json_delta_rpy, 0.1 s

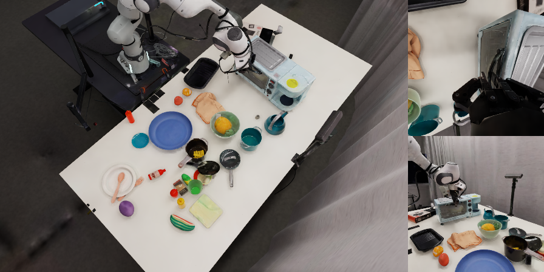R 634 326 181, 11 37 -92, 8 92 38, 23. Camera 1142 -617 1380, -30 34 -89, 74 67 0

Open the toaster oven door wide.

{"arm": {"position": {"x": -0.5, "y": -6.3, "z": -2.5}, "rotation": {"roll": 1.4, "pitch": -0.5, "yaw": -0.1}}}
